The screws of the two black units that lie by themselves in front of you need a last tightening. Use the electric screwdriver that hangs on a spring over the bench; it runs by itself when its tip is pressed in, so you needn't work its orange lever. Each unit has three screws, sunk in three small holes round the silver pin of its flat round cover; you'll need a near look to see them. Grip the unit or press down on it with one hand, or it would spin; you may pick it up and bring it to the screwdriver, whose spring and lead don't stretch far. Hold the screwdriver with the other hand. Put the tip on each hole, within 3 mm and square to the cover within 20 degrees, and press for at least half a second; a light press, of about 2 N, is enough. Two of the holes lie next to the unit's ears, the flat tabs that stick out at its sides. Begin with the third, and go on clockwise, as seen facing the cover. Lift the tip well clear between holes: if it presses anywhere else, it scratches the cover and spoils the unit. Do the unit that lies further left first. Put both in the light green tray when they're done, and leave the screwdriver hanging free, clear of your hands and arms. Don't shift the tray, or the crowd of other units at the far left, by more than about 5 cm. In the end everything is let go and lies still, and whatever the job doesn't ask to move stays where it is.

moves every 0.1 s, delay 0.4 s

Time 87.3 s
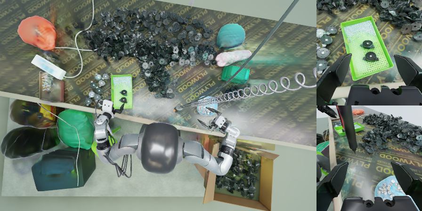C587 R564672248423535554558500582081e575645184 L436680266523567571595499470081e432656192

done
